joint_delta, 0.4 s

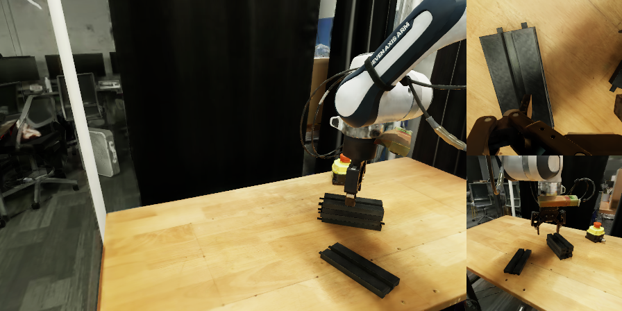R joints 11 4 -25 -136 3 139 -43, 485 -118 103, -1 0 -100, -44 90 1, 84. Camera 88 495 480, 79 -51 -35, -55 -83 -3

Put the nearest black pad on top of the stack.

R518368538362421519742501
